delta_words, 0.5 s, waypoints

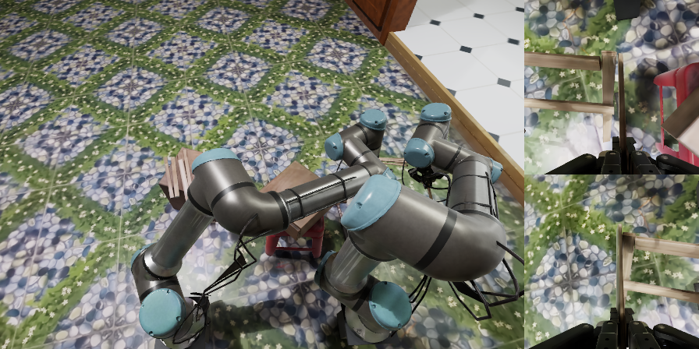R 569 852 535, 29 94 -19, -96 29 -3, 9. L 354 896 564, 12 99 -12, -99 13 7, 8. Camera 1312, -2 82 57, 100 2 0

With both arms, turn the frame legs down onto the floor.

R right 78 down 159 away 31 tipnear 24 ccw 14 tipleft 6 close 9 L right 76 down 131 near 34 tipnear 24 ccw 14 tipleft 6 close 8
